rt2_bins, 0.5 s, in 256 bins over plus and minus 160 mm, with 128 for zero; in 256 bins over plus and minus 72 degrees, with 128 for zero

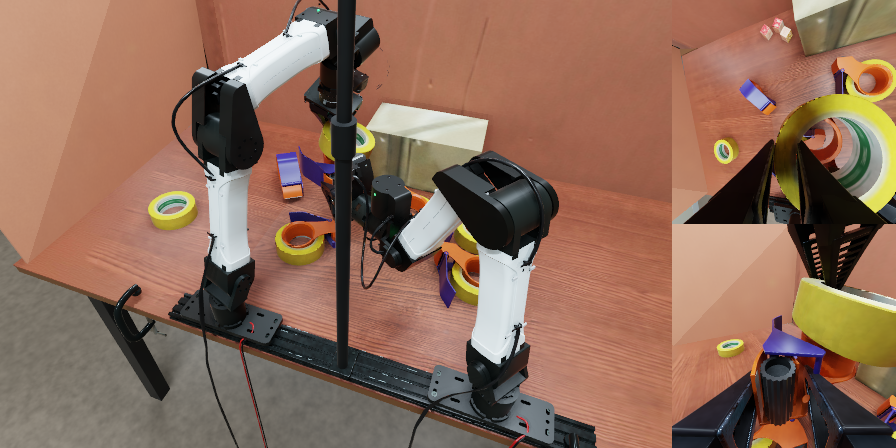R 279 137 196, 56 83 -3, 83 -56 2, 40. L 371 176 286, 38 21 -90, -15 -95 -28, 22. Camera -396 -123 733, 70 26 -67, 35 -94 0

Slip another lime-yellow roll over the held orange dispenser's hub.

0 128 128 128 128 128 128 255 126 136 121 125 128 128 255
